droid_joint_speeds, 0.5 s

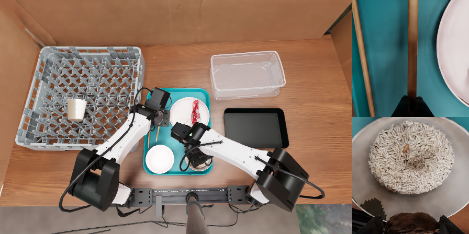R joints 54 97 64 -68 -4 25, 141 -49 89, -16 -11 -98, 47 -88 2, 42. L joints -24 94 59 -38 -4 -16, 317 113 93, 29 -7 -95, -16 -99 2, 6. Camera 38 30 914, 32 2 -95, -3 -100 -3

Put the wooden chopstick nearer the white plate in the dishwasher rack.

[0.00, 0.00, 0.02, -0.03, 0.00, 0.00, 0.58, 0.00, -0.03, 0.08, -0.13, 0.00, 0.00, 0.98]
